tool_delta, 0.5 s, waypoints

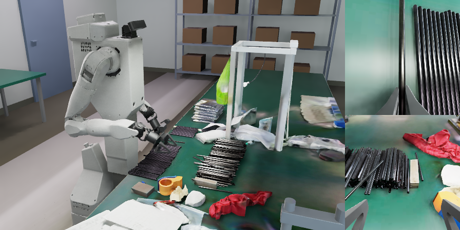R -2 736 1496, 88 36 -32, -35 2 -94, 89. L -62 873 1915, 50 78 -38, -33 -24 -91, 7. Camera 903, 0 34 94, 100 0 0

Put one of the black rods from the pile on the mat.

L492497510500500501493
